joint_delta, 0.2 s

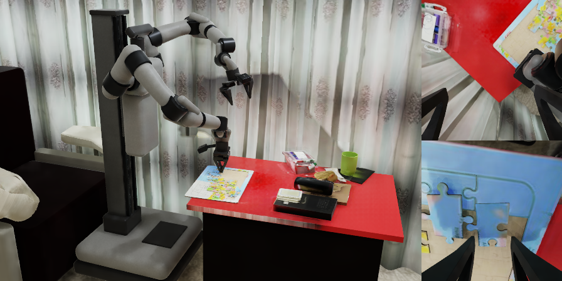R joints -50 7 -83 -80 -50 -25 -67, 327 102 19, 0 -1 -100, -18 98 -1, 36. L joints -103 51 -86 -108 100 62 12, 398 137 341, 31 -2 -95, -67 -71 -21, 89. Camera 914 -1656 830, -32 88 -34, 94 34 0

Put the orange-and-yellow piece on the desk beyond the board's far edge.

R481535503445538548474499
